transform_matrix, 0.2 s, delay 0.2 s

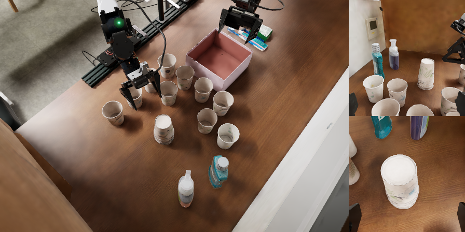R 326 -401 165, 75 -24 -62, -30 -95 1, 86. L 406 -70 251, 24 -97 -1, -97 -24 1, 91. Camera 665 -661 871, -30 35 -89, 76 65 0
right matrix: 0.592 -0.298 0.749 0.326 -0.173 -0.954 -0.243 -0.401 0.787 0.014 -0.617 0.165; gripper: 0.086
left matrix: 0.017 -0.970 0.243 0.406 -0.009 -0.244 -0.970 -0.070 1.000 0.015 -0.013 0.251; gripper: 0.091

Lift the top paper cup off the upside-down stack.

right matrix: 0.575 -0.237 0.783 0.339 -0.137 -0.971 -0.194 -0.395 0.807 0.004 -0.591 0.166
left matrix: 0.016 -0.970 0.243 0.406 -0.008 -0.244 -0.970 -0.070 1.000 0.014 -0.012 0.251; gripper: 0.092
